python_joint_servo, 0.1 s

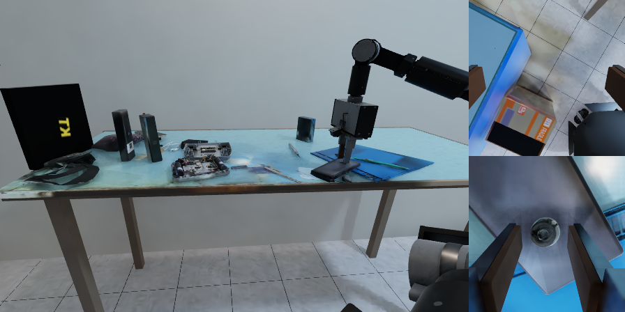R joints 66 36 -44 -77 120 111 -43, 422 -667 42, 0 0 -100, 84 -55 0, 27. L joints -37 70 -37 -70 -96 135 -57, 538 428 217, 31 -2 -95, -4 -100 1, 74. Torso joints 254. Base. Head -36 22. Camera 110 -26 291, 75 -55 -37, -59 -81 0
right.servo_j([1.152, 0.633, -0.770, -1.339, 2.102, 1.943, -0.744])
right.gripper.move(0.027)
left.servo_j([-0.647, 1.219, -0.650, -1.222, -1.675, 2.364, -0.996])
left.gripper.move(0.074)
torso.move(0.254)
base.move(0.000, 0.000, 0.000)
head.move(-0.625, 0.382)

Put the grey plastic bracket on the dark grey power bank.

right.servo_j([1.158, 0.647, -0.764, -1.313, 2.108, 1.964, -0.754])
right.gripper.move(0.026)
head.move(-0.624, 0.381)
